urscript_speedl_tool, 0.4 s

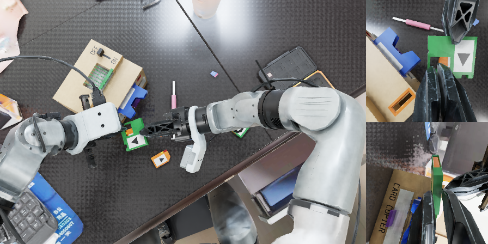R -79 614 107, -94 31 -13, -29 -94 -16, 8. L -127 603 114, 61 76 24, 30 6 -95, 0. Camera 720, -1 98 20, 100 1 0

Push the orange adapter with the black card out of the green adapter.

speedl(in_tool([0.000, 0.000, 0.000, 0.00, 0.00, 0.00]), a=5) # right
rq_move(255) # right
speedl(in_tool([-0.001, 0.003, 0.006, 0.00, 0.00, 0.00]), a=5) # left
rq_move(255) # left
